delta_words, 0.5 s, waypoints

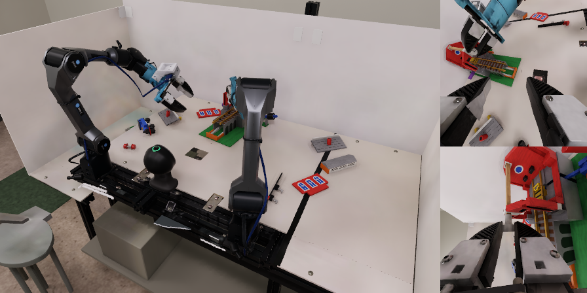R 41 545 1147, -30 29 91, 30 93 -20, 22. L -128 523 1049, 75 66 -4, -27 25 -93, 69. Camera 840, 0 57 82, 100 0 0

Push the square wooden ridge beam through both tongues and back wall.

R right 9 up 6 near 21 tipaway 1 open 16 L right 18 up 11 away 13 tipnear 7 ccw 15 tipleft 4 open 11
